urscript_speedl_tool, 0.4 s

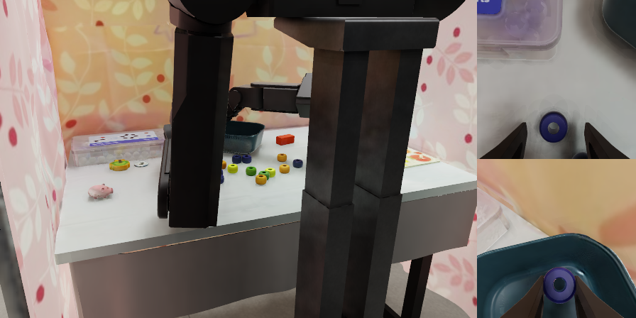R -100 326 1231, -66 62 44, 55 0 83, 26. L -153 357 1024, -20 83 52, 92 -2 38, 51. Camera 391, 0 34 94, 100 -1 0

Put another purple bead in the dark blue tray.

speedl(in_tool([-0.049, 0.001, 0.067, 0.00, 0.00, 0.01]), a=5) # right
rq_move(218) # right
speedl(in_tool([-0.015, 0.001, 0.035, 0.01, -0.14, -0.01]), a=5) # left
rq_move(129) # left
